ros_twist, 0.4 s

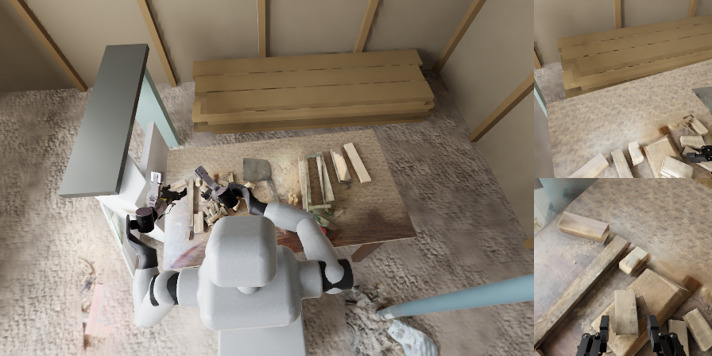R 494 207 80, 53 47 -71, 66 -75 0, 39. L 466 327 168, 79 -23 -57, -28 -96 0, 71. Camera -127 -40 1279, 49 -3 -87, -8 -100 -1

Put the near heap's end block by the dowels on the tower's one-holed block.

right_twist: {linear: {x: -0.001, y: 0.000, z: 0.030}, angular: {x: 0.01, y: 0.00, z: 0.00}}
right_gripper: {position: 0.039}
left_twist: {linear: {x: 0.000, y: 0.000, z: 0.000}, angular: {x: 0.00, y: 0.00, z: 0.00}}
left_gripper: {position: 0.071}
